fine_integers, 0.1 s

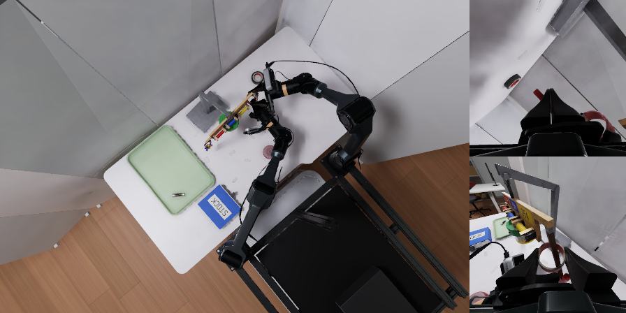R 433 -168 192, 49 78 -38, 85 -53 -1, 44. L 436 -184 102, 98 -9 -19, 20 69 69, 0. Camera 179 144 1284, 10 -9 -99, -65 -76 0
43257,-16809,19237,-19630,-10801,-13073,4403,43601,-18433,10171,7593,16193,4978,0

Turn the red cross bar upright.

43147,-16593,19317,-19578,-10862,-13046,0,43322,-19812,9308,7243,16702,4426,0
